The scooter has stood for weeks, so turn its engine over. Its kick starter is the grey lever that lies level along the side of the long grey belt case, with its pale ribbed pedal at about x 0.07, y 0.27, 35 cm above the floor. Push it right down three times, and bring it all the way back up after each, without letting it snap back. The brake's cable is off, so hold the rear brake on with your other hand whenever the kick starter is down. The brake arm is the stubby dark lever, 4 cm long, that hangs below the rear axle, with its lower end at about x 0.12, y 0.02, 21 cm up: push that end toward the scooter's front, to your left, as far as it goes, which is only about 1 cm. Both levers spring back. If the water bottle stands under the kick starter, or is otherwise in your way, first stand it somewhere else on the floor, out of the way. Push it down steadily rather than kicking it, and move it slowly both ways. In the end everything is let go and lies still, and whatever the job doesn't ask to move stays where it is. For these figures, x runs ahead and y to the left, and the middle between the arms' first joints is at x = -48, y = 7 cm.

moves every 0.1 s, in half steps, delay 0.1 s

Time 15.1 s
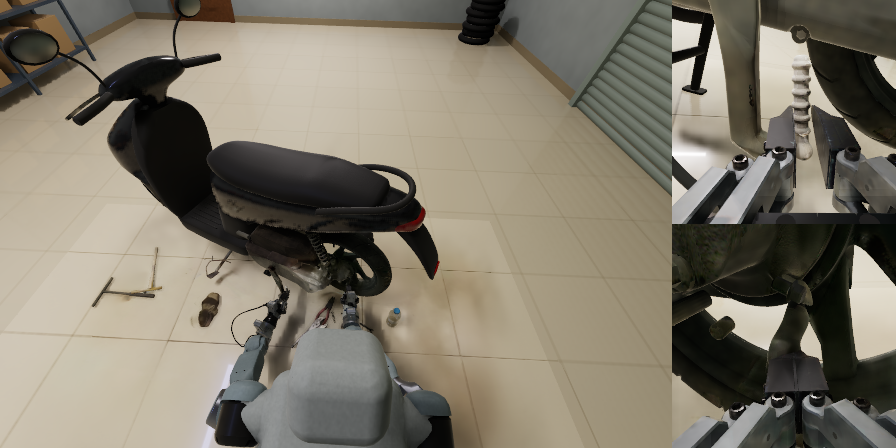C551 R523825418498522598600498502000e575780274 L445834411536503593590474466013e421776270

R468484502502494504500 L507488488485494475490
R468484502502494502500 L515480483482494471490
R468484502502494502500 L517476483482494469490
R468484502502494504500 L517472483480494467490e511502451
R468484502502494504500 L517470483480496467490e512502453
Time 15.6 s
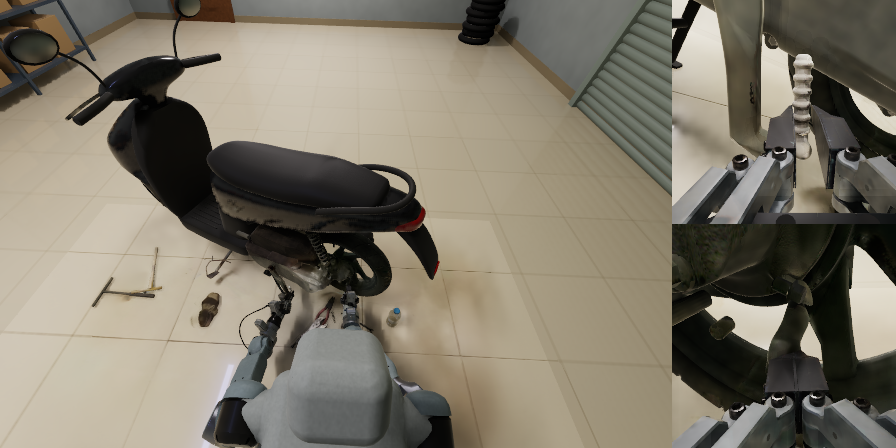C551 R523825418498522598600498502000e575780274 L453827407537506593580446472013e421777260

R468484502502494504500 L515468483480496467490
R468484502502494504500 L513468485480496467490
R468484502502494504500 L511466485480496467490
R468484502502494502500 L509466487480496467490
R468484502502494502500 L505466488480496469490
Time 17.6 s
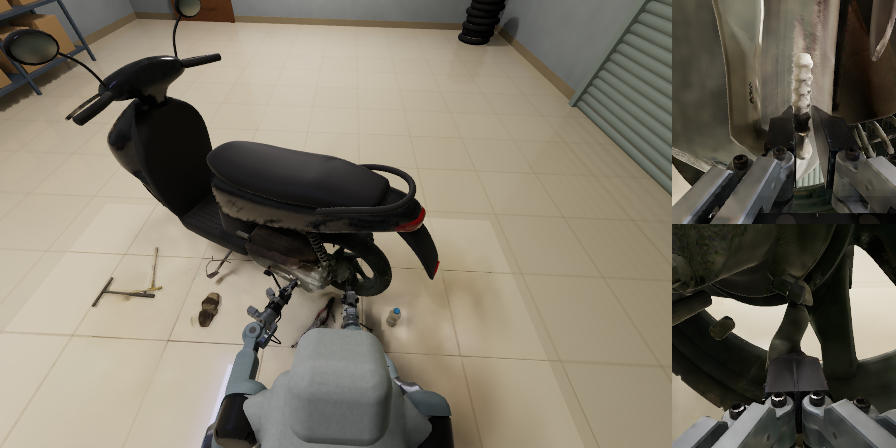C551 R523825418498522598600498502000e575780274 L462789403545513588506401512012e421775246

R468484502502494504500 L500536494502500506490e484492497
R468484502502494504500 L502552492505500514490
R468484502502494504500 L502572492505500526490
R468484502502494502500 L500580492508500532490
R468484502502494502500 L494584494510500534490
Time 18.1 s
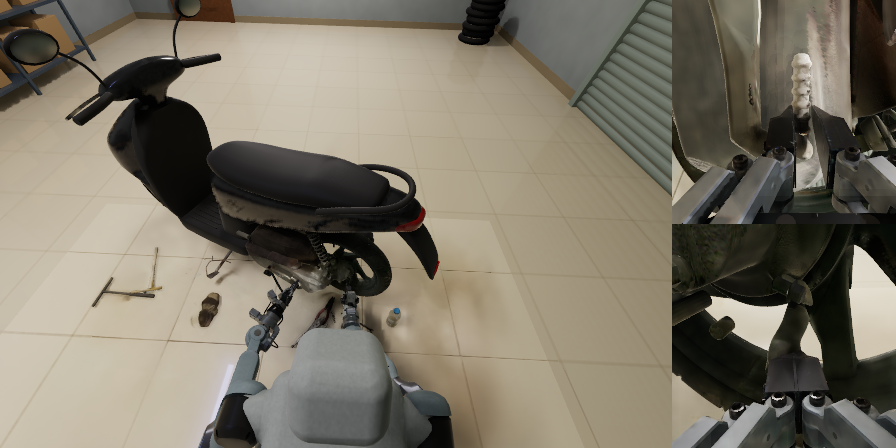C551 R523825418498522598600498502000e575780274 L463794403544510589518402503013e419774246

R468484502502494504500 L490584497510498536490
R468484502502494504500 L484584499510498536490
R468484502502494504500 L480582501510498536490
R468484502502494504500 L474580503510498536490
R468484502502494504500 L470578506512498533490
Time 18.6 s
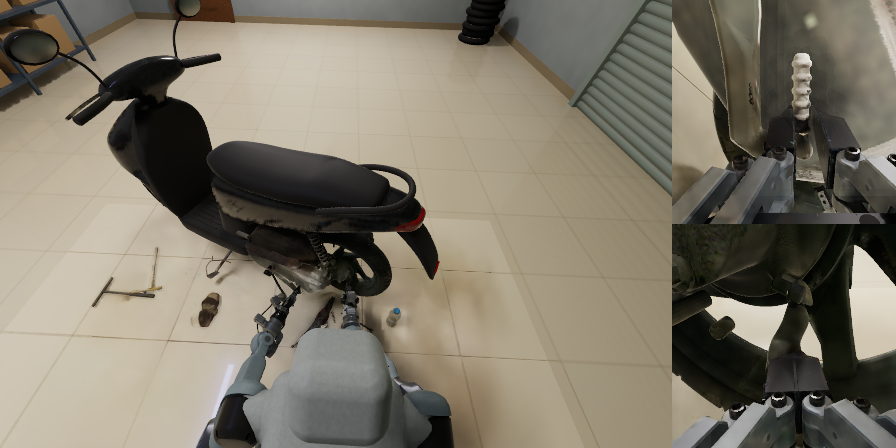C551 R523825418498522598600498502000e575780274 L463808403540509591547412488013e418774249

R468484502502494502500 L466576508512498533490
R468484502502494502500 L462572510510496536490
R468484502502494504500 L457568512510496536490
R468484502502494504500 L455564512512498535490
R468484502502494504500 L449562515514498535490
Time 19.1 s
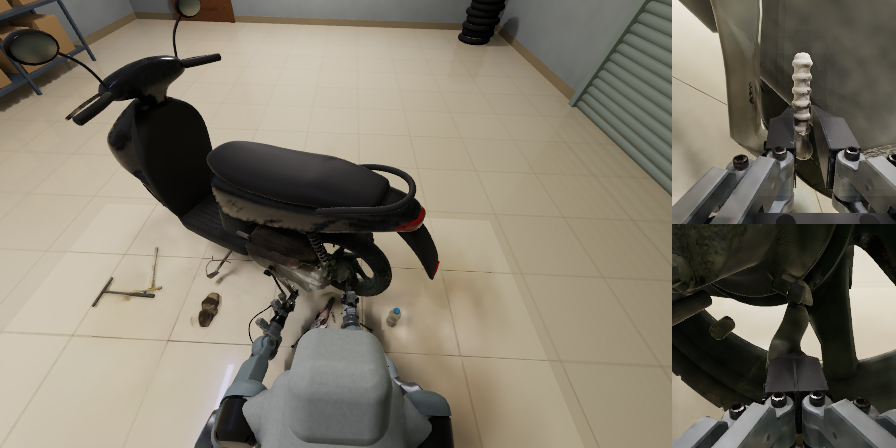C551 R523825418498522598600498502000e575780274 L457822405537507593572435476013e418775256

R468484502502494504500 L447558517514496535490e506506538
R468484502502494504500 L443552519512496533490
R468484502502494502500 L445544517509494528490
R468484502502494502500 L455532512505494516490
R468484502502494504500 L457526512503494512490
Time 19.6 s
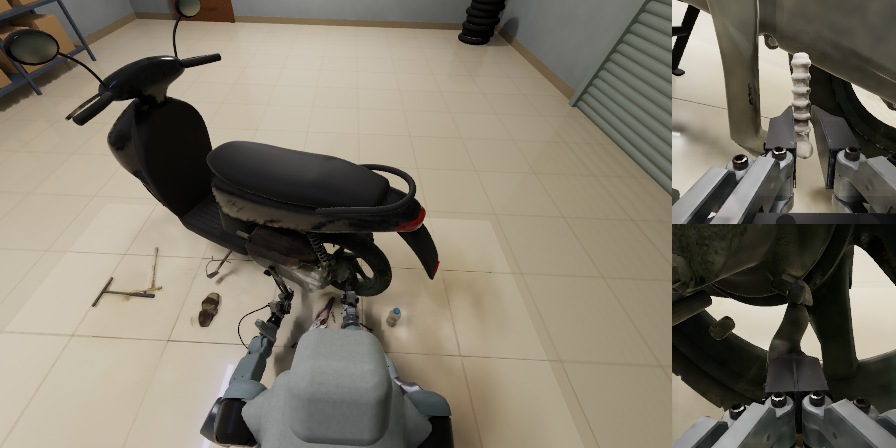C551 R523825418498522598600498502000e575780274 L451831409537504593585459468013e419776264

R468484502502494504500 L455526512505494516490
R468484502502494504500 L457524512505494514490
R468484502502494504500 L464516508500494508490
R468484502502494504500 L464514508500494506490
R468484502502494502500 L462514510502494508490
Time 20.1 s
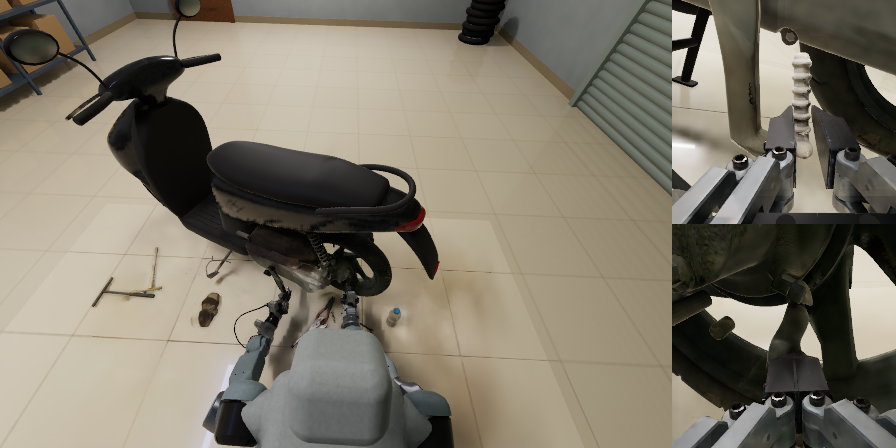C551 R523825418498522598600498502000e575780274 L448833410537503593589468466013e419776268

R468484502502494502500 L460516510503494510490e511504511
R468482502502494504500 L466512508500492506490e512504503
R468484502502494504500 L466510508500492504490
R468484502502494504500 L464512508502494506490
R468484502502494504500 L466510508500494504490
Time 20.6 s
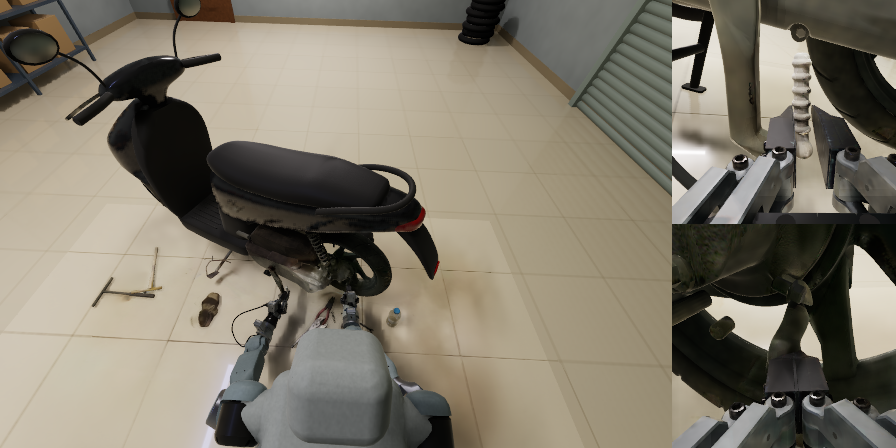C551 R523825418498522597600498502000e575780274 L445835411537502593591476465013e421776270

R468484502502494504500 L468510506498492502490
R468484502502494502500 L468508506496492500490
R468484502502494502500 L468508506496492500490
R468482502502494504500 L470508506496492500490
R468482502502494504500 L470508506496494500490
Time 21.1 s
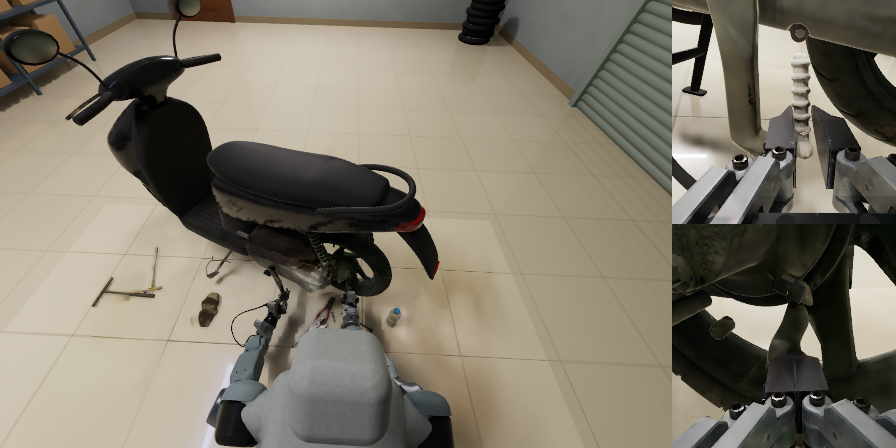C551 R523825418498522597600498502000e575780274 L445835411536502593591477465013e421776271

R468484502502494504500 L468508506498494500490
R468484502504494504500 L468508506498494500490
R468482502504494504500 L468510506496492500490
R468484502502494502500 L468510506496492500490
R468484502 L470508506496492500490
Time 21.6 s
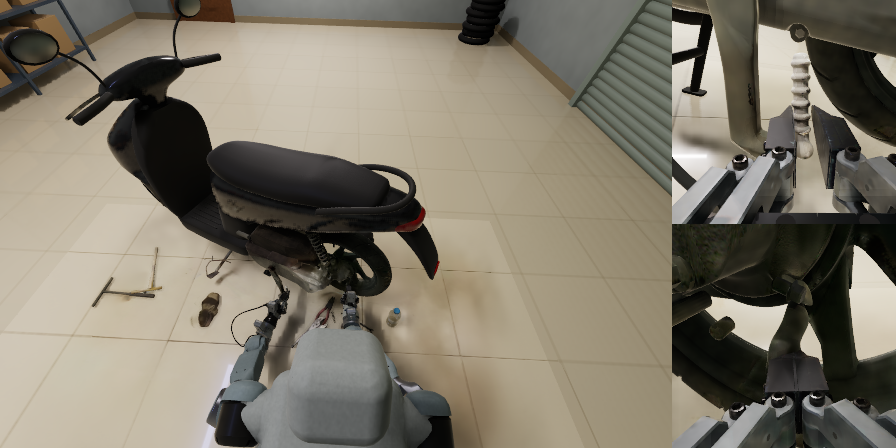C551 R523825418498522598600498502000e575780274 L445835411536502593591477465013e421776271

R468484502502496504500 L470508506496492500490
R468484502502496504500 L468508506498494500490
R468484502502494504500 L468508506498494500490
R468484502502494504500 L468510506496492500490
R468484502502494504500 L468510506496492500490
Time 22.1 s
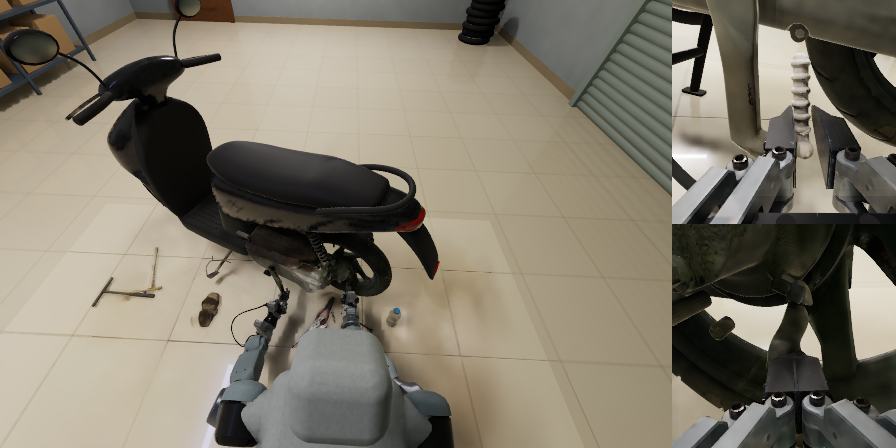C551 R523825418498522598600498502000e575780274 L445835411537502593591477465013e421776271

R468484502502494502500 L470508506496492500490
R468484502502494502500 L468508506498494500490
R468484502502494504500 L468508506498494500490
R468484502502494504500 L468510506496492500490
R468484502502494504500 L468510506496492500490
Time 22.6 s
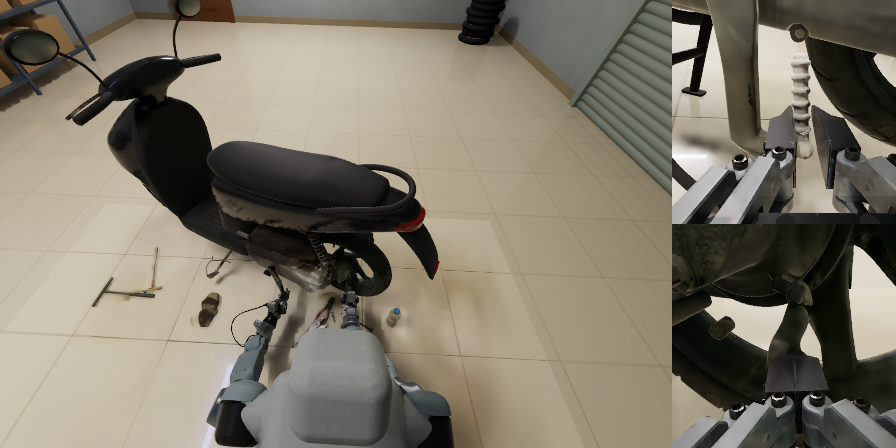C551 R523825418498522598600498502000e575780274 L445835411537502593591477465013e421776271

R468484502502494504500 L468508506496492500490
R468484502502494504500 L468508506496492500490
R468484502502494504500 L470508506498494500490
R468484502502494504500 L470508506498494500490
R468484502502494502500 L468510506496492500490
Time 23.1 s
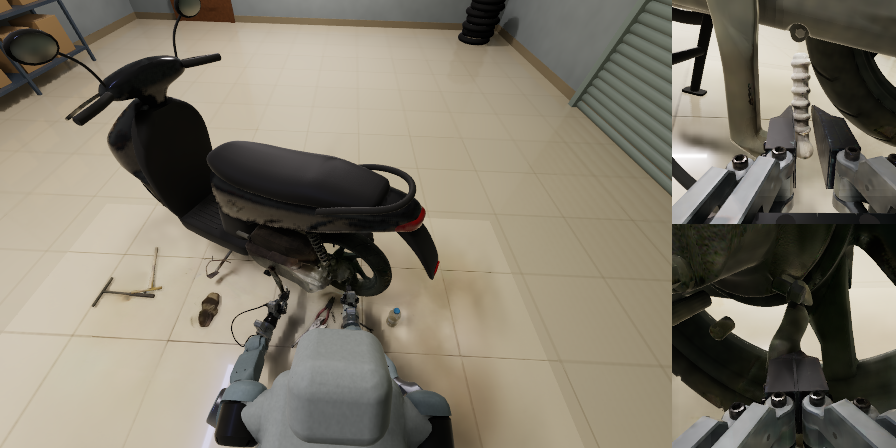C551 R523825418498522598600498502000e575780274 L445835411537502593591477465013e421776271

R468484502502494502500 L476506503494492494490
R468484502502494504500 L482502499491492490490
R468484502502494504500 L496492492489494483490
R468484502502494504500 L505486488485494475490
R468484502502494504500 L511478483482496471490
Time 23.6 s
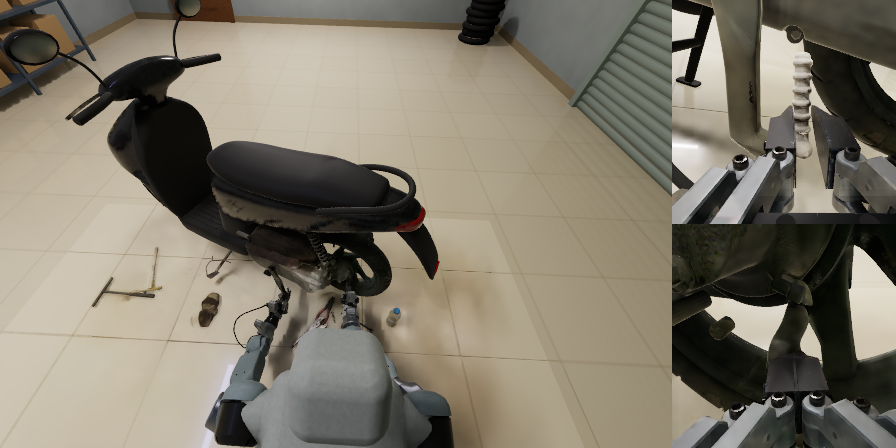C551 R523825418498522598600498502000e575780274 L449833410536504593587464468013e421777266

R468484502502494504500 L515474483482496469490
R468484502502494504500 L513472483480494467490
R468484502502494504500 L513470483480494467490
R468484502502494502500 L511468483480494467490
R468484502502494502500 L509468485480496467490
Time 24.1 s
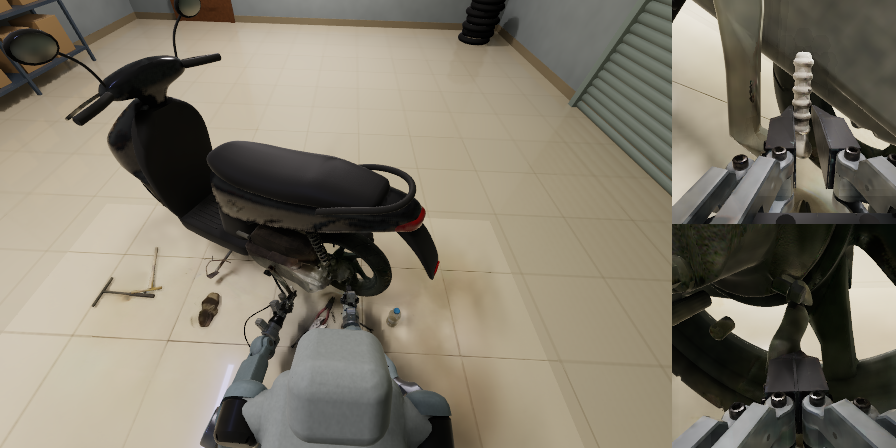C551 R523825418498522598600498502000e575780274 L457823406538508592572435476013e421776256

R468484502502494504500 L507468486480496469490
R468484502502494504500 L505468488480496469490e512500465
R468484502502494504500 L503466490480496469490
R468484502502494504500 L501464490480496469490
R468484502502494504500 L500464492478496469490
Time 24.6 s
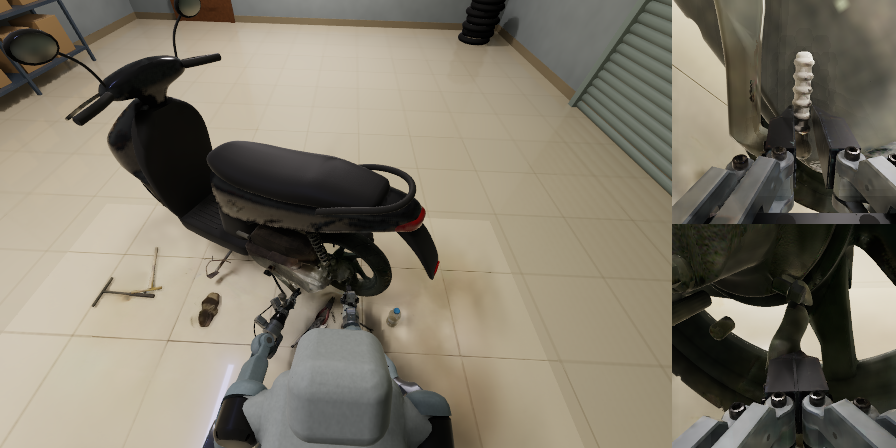C551 R523825418498522598600498502000e575780274 L462812403541510591551415486013e423776249

R468484502502494504500 L498464492478496469490
R468484502502494504500 L494464494480496469490
R468484502502494502500 L494464494480498469490
R468484502502494502500 L490468497480498471490e492496492
R468484502502494504500 L488472497481498473490e484492495
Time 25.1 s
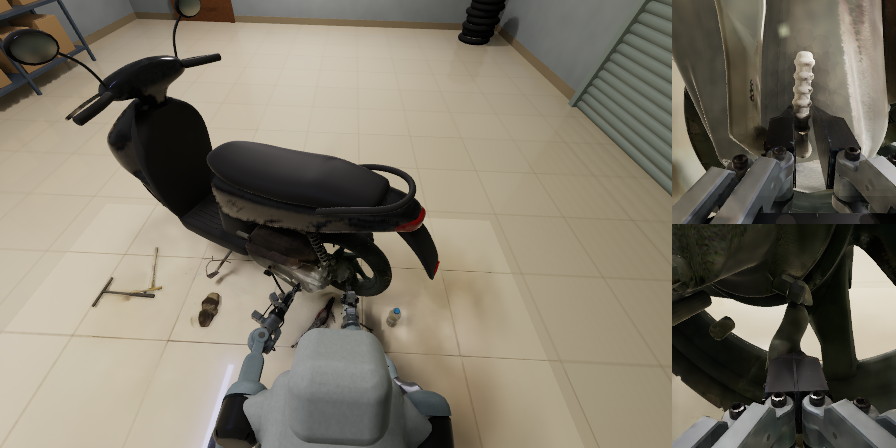C551 R523825418498522598600498502000e575780274 L464798402544511589522402501013e425776245

R468484502502494504500 L490482497483498479490
R468484502502494504500 L488488499485500485490
R468484502502494504500 L490494499490500493490e474490501
R468484502502494504500 L492500500494498500490e470488502
R468484502502494504500 L494504500496500504490
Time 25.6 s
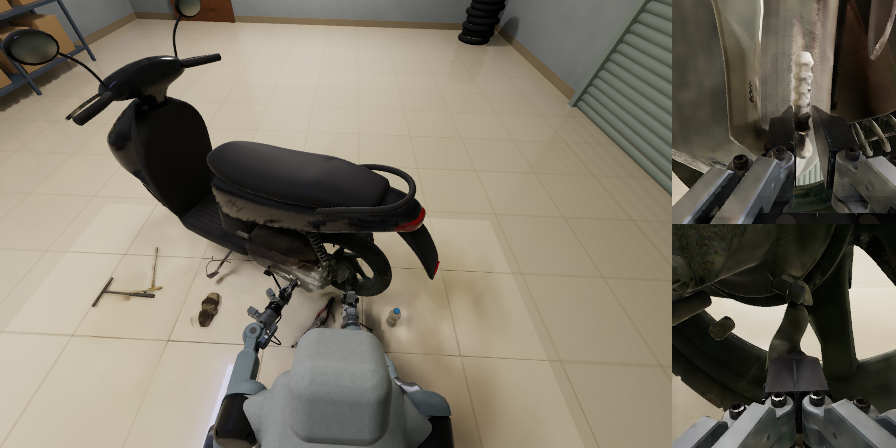C551 R523825418498522598600498502000e575780274 L462789403545511588505401510012e422775246

R468484502502494504500 L494500500
R468484502502494502500 L496510498
R468484502502494502500 L496518496
R468484502502494504500 L498536494502498508490
R468484502502494504500 L498554492503498514490
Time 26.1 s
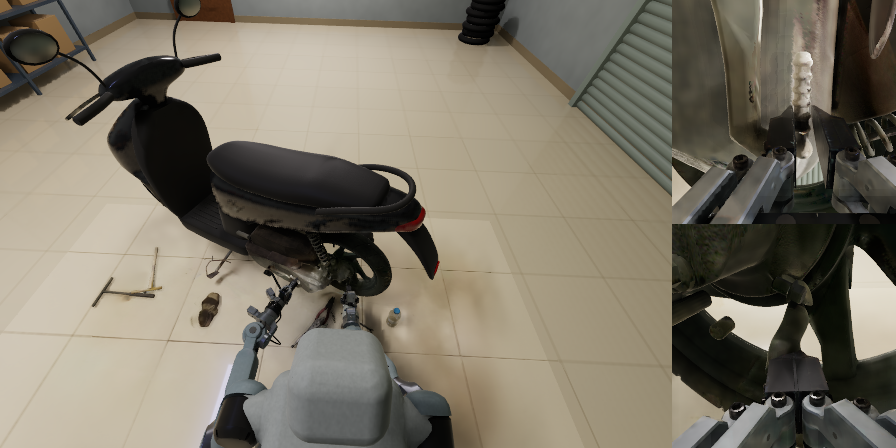C551 R523825418498522598600498502000e575780274 L462789403545511589508401508013e420774246

R468484502502494504500 L500572492505498524490e488494499
R468484502502494504500 L498584492510498534490e488494501
R468484502502494504500 L492588494510500538490
R468484502502494504500 L488586497510500536490
R468484502502494504500 L482586499510498536490
